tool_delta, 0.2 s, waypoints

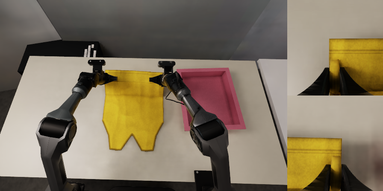R 105 810 479, -6 85 52, 100 7 0, 12. L -205 810 491, 9 84 53, 100 -7 -5, 12. Camera 887, 0 90 43, 100 0 0

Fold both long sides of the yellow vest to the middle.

R497506525495494501488 L494501527505493501488
